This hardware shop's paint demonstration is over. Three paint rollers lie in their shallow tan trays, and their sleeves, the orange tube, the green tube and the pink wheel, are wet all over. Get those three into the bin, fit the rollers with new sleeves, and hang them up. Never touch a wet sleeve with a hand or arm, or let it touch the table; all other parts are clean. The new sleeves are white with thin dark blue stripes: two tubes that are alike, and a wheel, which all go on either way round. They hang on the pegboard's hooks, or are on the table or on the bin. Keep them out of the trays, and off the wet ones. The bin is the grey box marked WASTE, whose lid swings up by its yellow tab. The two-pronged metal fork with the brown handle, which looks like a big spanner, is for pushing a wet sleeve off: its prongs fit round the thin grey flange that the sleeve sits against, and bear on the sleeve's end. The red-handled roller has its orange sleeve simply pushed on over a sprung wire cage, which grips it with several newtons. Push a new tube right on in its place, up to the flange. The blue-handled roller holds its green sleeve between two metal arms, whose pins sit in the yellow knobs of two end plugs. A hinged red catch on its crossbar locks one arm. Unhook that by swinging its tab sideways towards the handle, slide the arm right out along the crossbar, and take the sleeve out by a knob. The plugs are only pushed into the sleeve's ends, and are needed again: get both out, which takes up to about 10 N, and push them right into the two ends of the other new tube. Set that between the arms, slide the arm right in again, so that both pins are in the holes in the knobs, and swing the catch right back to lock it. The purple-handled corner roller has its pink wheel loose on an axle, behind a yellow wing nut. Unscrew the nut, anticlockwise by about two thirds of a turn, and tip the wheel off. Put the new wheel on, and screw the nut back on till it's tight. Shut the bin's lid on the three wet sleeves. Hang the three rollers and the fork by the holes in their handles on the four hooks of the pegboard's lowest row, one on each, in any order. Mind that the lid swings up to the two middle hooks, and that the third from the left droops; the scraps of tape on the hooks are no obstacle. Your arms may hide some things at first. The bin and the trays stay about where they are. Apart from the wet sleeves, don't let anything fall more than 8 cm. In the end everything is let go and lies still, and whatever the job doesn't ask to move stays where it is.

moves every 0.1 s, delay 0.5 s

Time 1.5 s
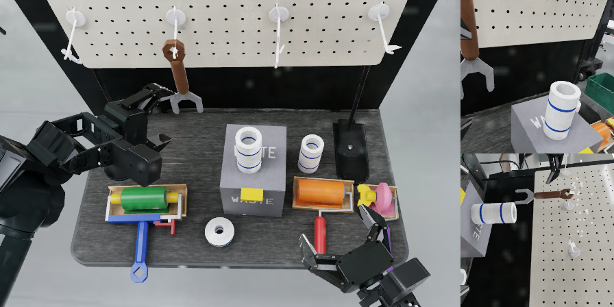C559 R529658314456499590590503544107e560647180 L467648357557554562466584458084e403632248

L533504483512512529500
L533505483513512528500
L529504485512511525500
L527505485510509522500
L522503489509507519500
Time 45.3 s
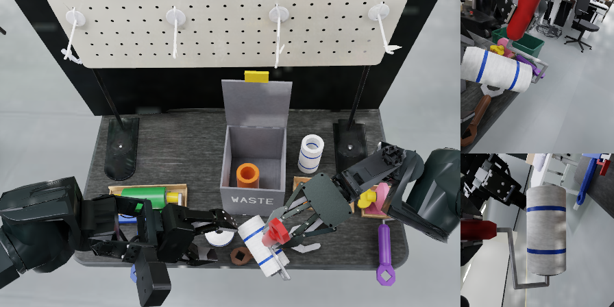C559 R509654304411529464543523412022e601601266 L487672306584553512459576450073e385613248

R519489521497526504490 L476513503485471494500
R519489521496526503490 L476513504485471495500
R519489522496527503490 L477513503485471495500
R519487522497526503490e511497479 L477512504485471494495
R519486523496526503490e509498482 L477512504485471494495
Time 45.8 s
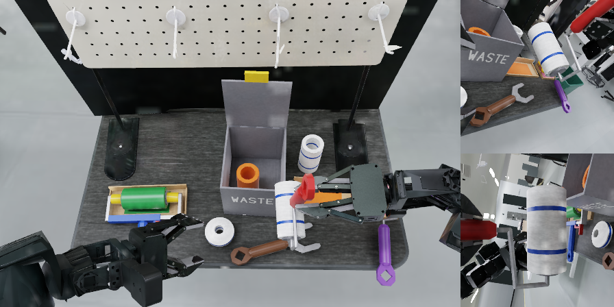C559 R522648320404521519485519403022e616596251 L473681309575550544510557418064e377612234

R520487522496527503490 L477512504485472495493
R519487521496526503490 L478511504485472495500
R519488521496526503490 L479510505485471496500e506513494
R519486522496527502490 L480510505486471497500e508516496
R519485521496526501490 L480509505485472498500
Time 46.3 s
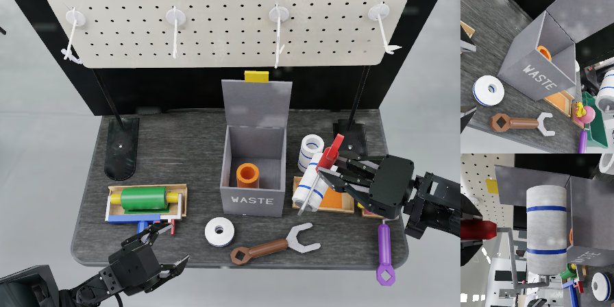C559 R533645332422521559442511419022e622593242 L461687311553558562555532423060e376612228

R517484521496525502490 L479511505484473499500
R515484519497523502490 L479508507486475500500
R513485517497520501490 L481507507487478500500
R511487514497517501490 L484505507490482499500
R509487513498514501490 L487503507492485499500
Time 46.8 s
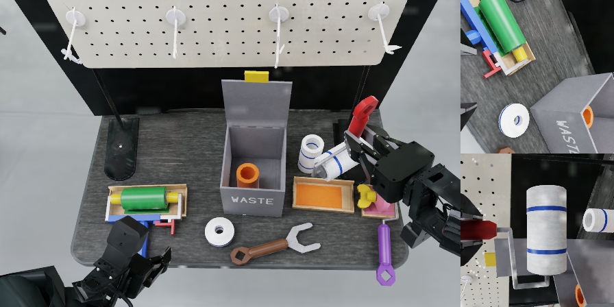C559 R547640345465526590407503463022e623592241 L448695311521576562592507461056e379618227

R507490511498511500490 L490503504493487500500
R507491510499509500490 L492502504494489499500
R503493506500505500490e497504504 L496500503497494499500
R500495503e499504500 L497498504
R498498501 L500498502
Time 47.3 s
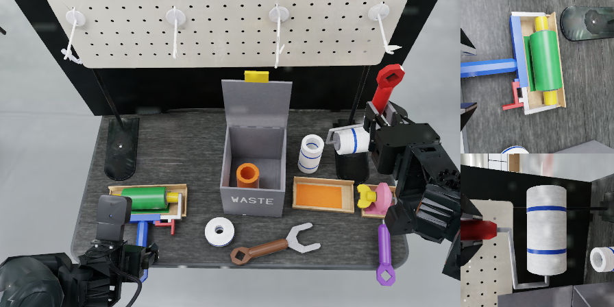C559 R554636352494532594400500494022e620592246 L440699312503587549600501491056e383623229

R498498501 L500498502
R499498501 L500499502
R499498500 L500499502
R499498500 L500498502
R499498500 L500498502
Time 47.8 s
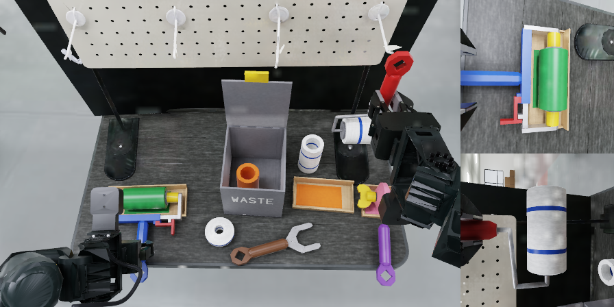C559 R557634354503534594400500503022e619593249 L438700313499590544600500501056e384624231

R499498500 L500498502
R499498500 L500498502
L500498502
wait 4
R499502510503499500490 L500508503
R498504519505499501490 L499516507
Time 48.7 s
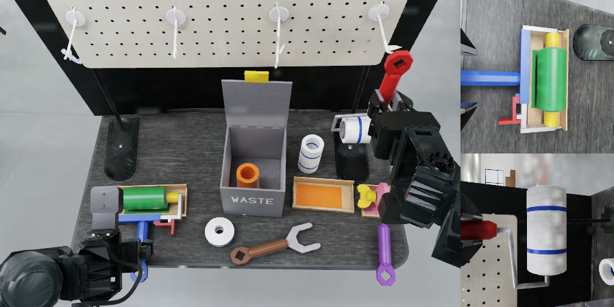C559 R556634354503534594400500503022e618593249 L438700313499590544600500501056e385625231

R498509524 L500521508500500500500
R498511524 L500520508501501500500
R499507525 L501517506
R500504526 L500515505
R501501527 L501513506
R502498528 L500512506
R502502521 L500512505
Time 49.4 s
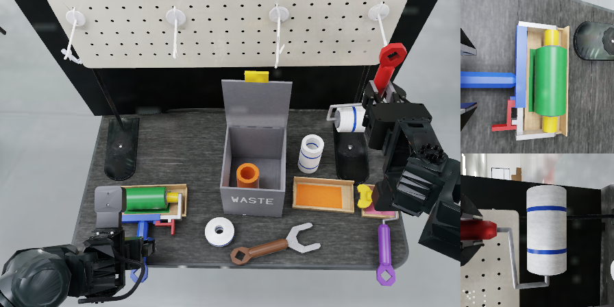C559 R555636363501529596400499501022e615595253 L437707317499589546600500501056e387627232

R502506513 L500512505
R501506506 L501507503500500500460
R500504502 L501502501500500500460
L501500500500500500460
L500501499500500500474
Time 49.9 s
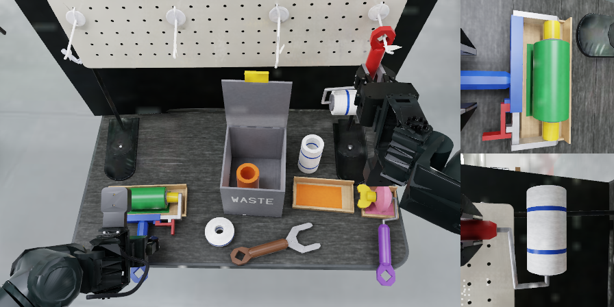C559 R555637375501529596400499502022e610597260 L437713320499589546600500501056e391630234

L500501499500500500478
L500501499500500500478
L500501500500500500478
L500489500
L500479499
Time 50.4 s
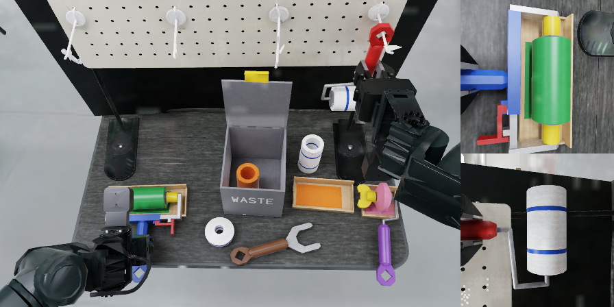C559 R555639376502529596400499502022e608598261 L437715321499589546600500501022e392630235

L499475502
L499484503
L499487503
L499486502
L499485503
L499488503
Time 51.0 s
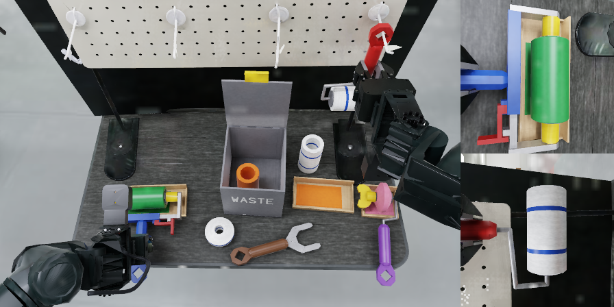C559 R555639376501529596400499502022e608598261 L438709320499589545600500501022e390629235

L499490502
L498490502
L499489502
L499489503
L499492503
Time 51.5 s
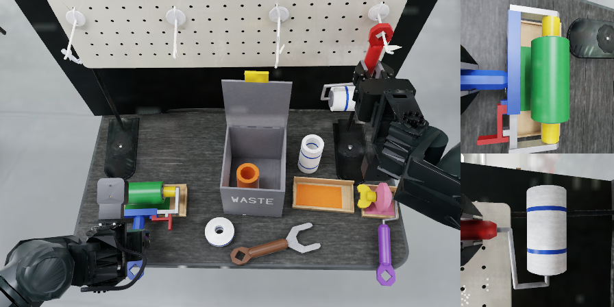C559 R555639376501529596400499502022e608598261 L438704320500589545600500501022e388627235

L499496503
L499497502
L499498502
L499498501
L499498502
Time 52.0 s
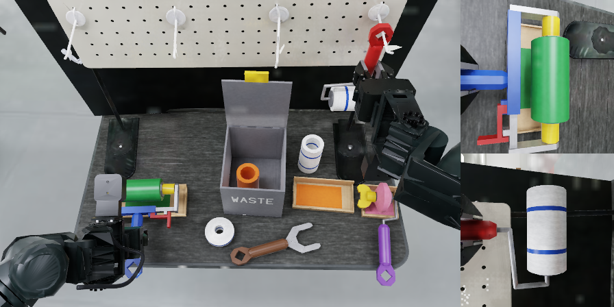C559 R555639376501529596400499502022e608598261 L438700320499589545600500501022e387626235

L499498502
L499498502
L499498502
L499498502
L499498501
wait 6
R500500500500500500528
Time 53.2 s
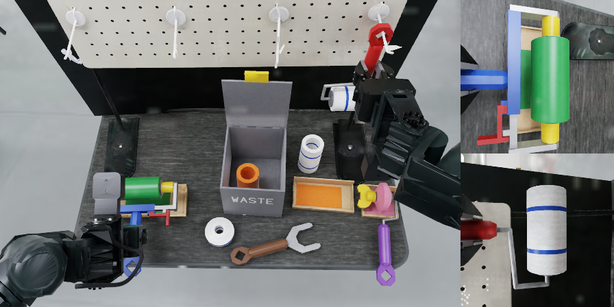C559 R555639376501529596400499502023e608598261 L437700320499589546600500501022e387626235

R500500500500500500528
R500500500500500500524
R500500500500500500508
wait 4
R500496487
R499492475
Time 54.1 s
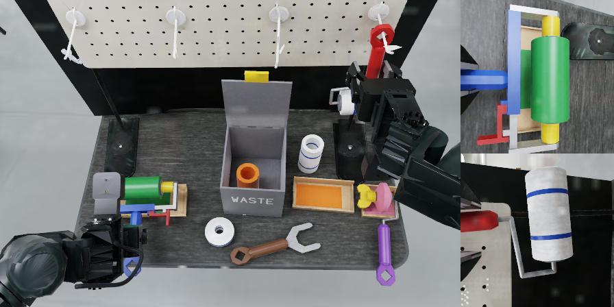C559 R555639376501529596400499502049e608598261 L437700320499589545600500501022e387626235

R497490464500498500500 L501500500
R494491458500496499500 L501500499500501499490
R485497456501486498493 L511496493496507490490
R475503456501476497493 L520492487492513483490
R474509457498471495488 L520488486491515481490
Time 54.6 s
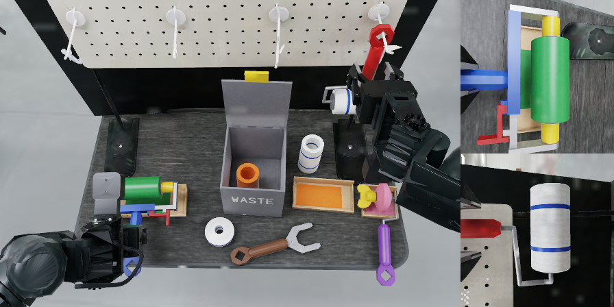C559 R555636370501529596400499502049e612596256 L437700320499589546600500501022e386625235

R472510460496469494491 L519488486491514480490
R472507463497469494487 L519488485491513480490
R472507463498469494490 L519487485491513481490
R472508463498469493486 L520486485490513481490
R472508464498469492490 L520486484490512481490
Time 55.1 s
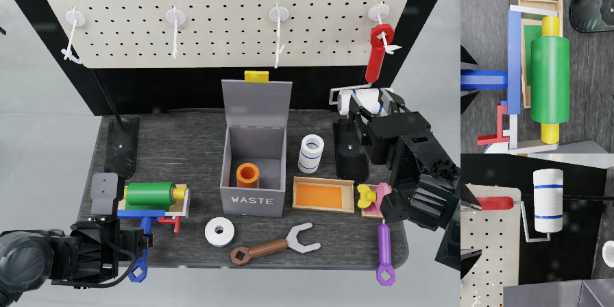C559 R546636350473529592404503471041e620592246 L446697315526590535596478485022e384622236

R471507465499469491487 L523486484490512481490
R470507466499469490491e496504509 L524486481490512481490
R469508467499469490489e492506515 L525485481489511481490
R469508469499470491493 L525486481488511481490
R469510469498470491489 L527488482488512481490
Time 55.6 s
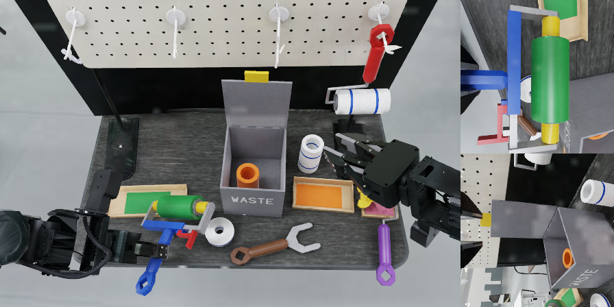C559 R528641328427540556443512418020e623589241 L458690305566575506573439470022e384619241

R468508469498470491493 L527490482488512482490
R468509469498469492500 L529494482487511483490
R467510470498468492500 L529498482485511483490
R467510472499470492500 L530504484484510485490
R467509472500472492500 L531509487485509487490
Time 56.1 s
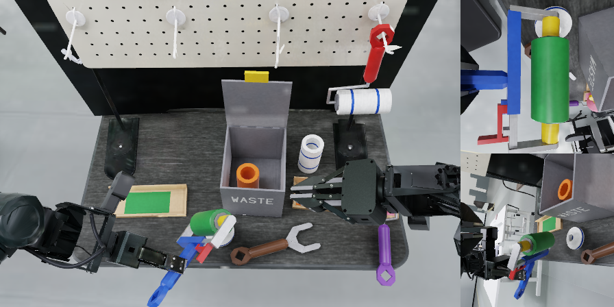C559 R514645311416553513494515401001e619590249 L469683296585550481544415472022e390621248

R474512477499477492500e465507529 L528511490487507489490
R479515481499482491500e467508524 L524513492488506492490
R488519491499491495500 L513508497493503496490
R494520497 L506503499
R501516500
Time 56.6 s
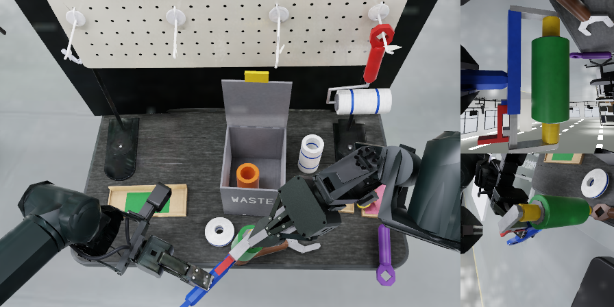C559 R497650294432565466550508414000e605592265 L483683288589515456512401490022e404625257

R500506499
hold
hold
hold
R500509501500501500500
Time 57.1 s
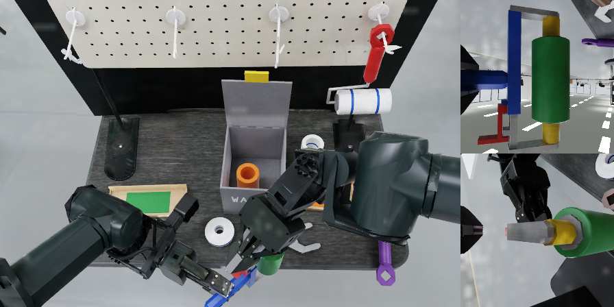C559 R491658290443569455564503423000e594596273 L488686286587504451505400499022e416628263

R500518501
R499520498499501499500
R496516496
R494512495
R494511495
R495512495
R495513495
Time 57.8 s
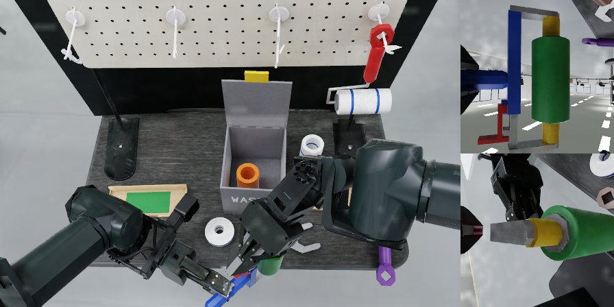C559 R491664290443569456563503423000e593598273 L489686286587504451504400500022e416628263

R501496499500501499514
R506478503500501499507
R514469512501500500527
R521470518501500500522
R525479521501501500522
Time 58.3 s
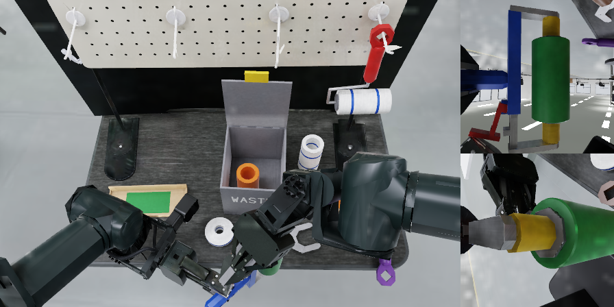C559 R487669287443569456563503423000e592599273 L489686286587504451505400500022e416628263

R522485520501501501510
R519491517500500500505
R515498514500500500511
R511504512501501500510
R510507509500501500507
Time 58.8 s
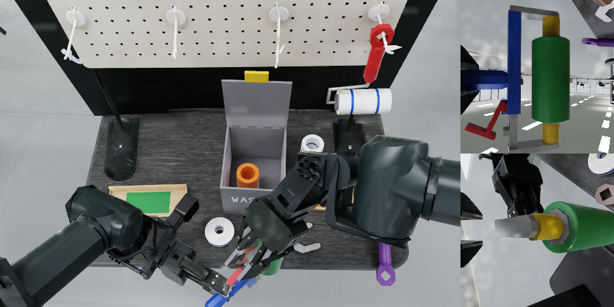C559 R495658292443570456563502423029e595596272 L489686286587504451504400500022e416628263

R508506506
R507505505
R506505504
R506505504
R506505504
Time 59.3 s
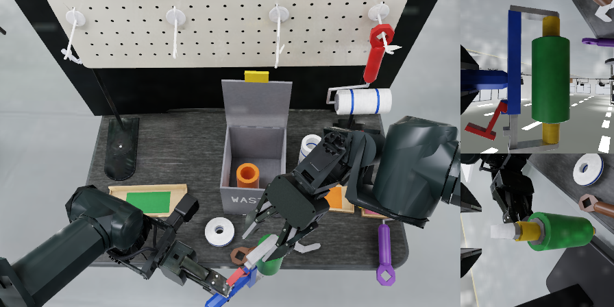C559 R502657299443570456563503423043e598594271 L489686286587504451504400500022e416628263

R505504503
R503502501
hold
hold
hold
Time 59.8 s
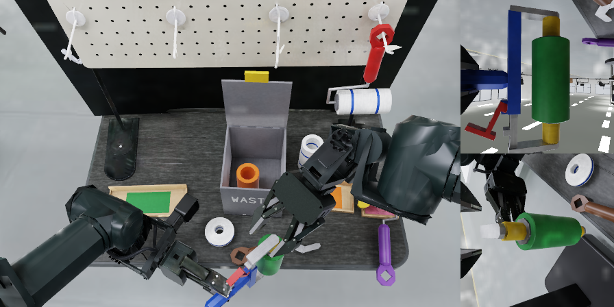C559 R505660301443570456563503422043e598595271 L489686286587504451504400500022e416628263

R496508495
R491516491499499499500
R488518487
R489515490
R494508495500500500460
R497502497500499500460
R499500500500499500468
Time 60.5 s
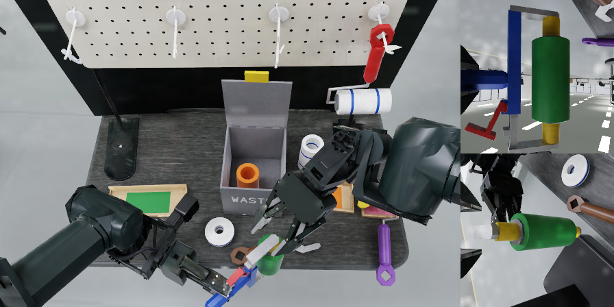C559 R503664299444570456564502423043e597597271 L489686286587504451504400500022e416628263

R499500500500500500483
R499499500500500500483
R499499500500500500483
R500493500
R500486500
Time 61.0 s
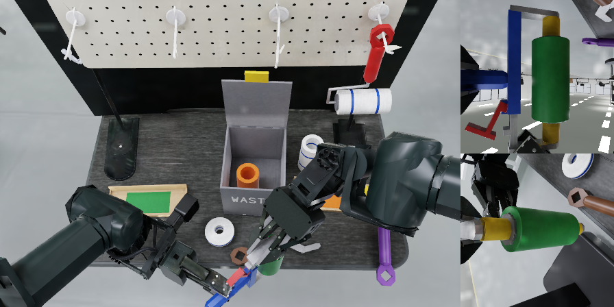C559 R501667297444570455564502423018e595599271 L489686286587504451504400500022e416628263

R500481500
R499480500
R499480500
R499480500
R499486500500500501532
R499493500500500501532
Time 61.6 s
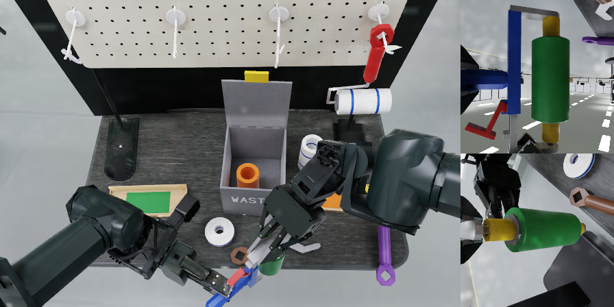C559 R501664297445570455564501423018e596597271 L489685286587503451504400500022e416628263

R499497500501500501528
R500498500501500500510
hold
R500498501
hold
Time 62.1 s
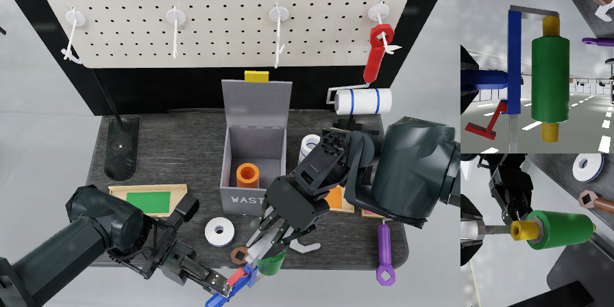C559 R501657297444570455564502423044e598594271 L489686286587504451505400500022e416628263

hold
R509501508
R517502515
R513503513
R511504510
R512504510
R513504512
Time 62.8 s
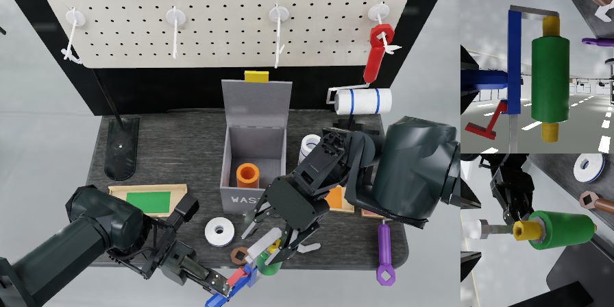C559 R502657298445570455565502424049e598594271 L489686286587504451504400500022e416628263

R508502507
R506504505
R506505505
R506506505
R504505504
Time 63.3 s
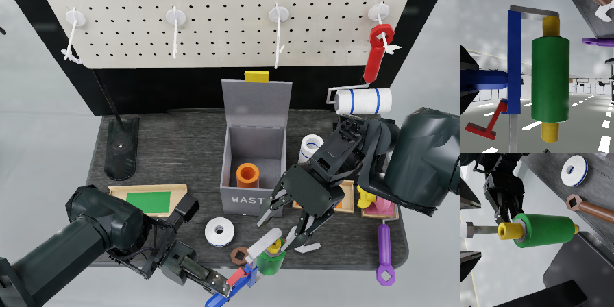C559 R509658304444570455564502423049e598595271 L489686286587504451504400500022e416628263

R504505504
R504505504
R504505503
R502503502
hold
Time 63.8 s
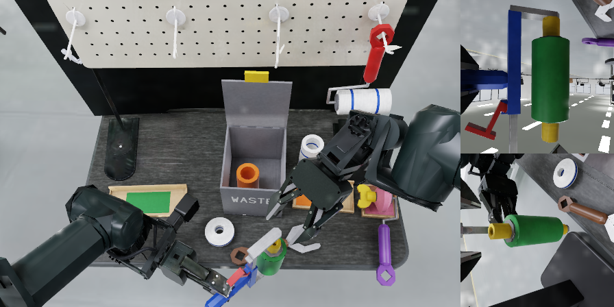C559 R512660306444570456564502423049e598595270 L489686286587504451504400500022e416628263

hold
hold
hold
hold
hold
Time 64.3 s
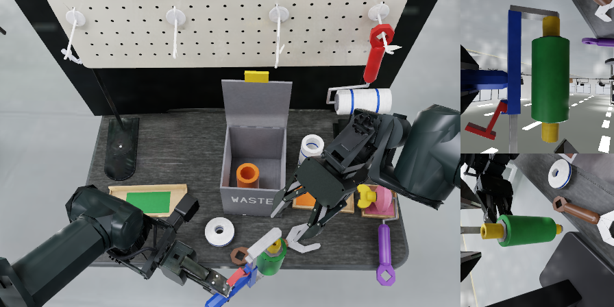C559 R514661308444570456564502423049e598597270 L489686286587504451504400500022e416628263

hold
R494507494500499501500
R489515489500499502500
R488517487
R490515488500499501500
R490512491
R491511491
R495507494499500500460
R499503497499500500460
R500501499500500500461
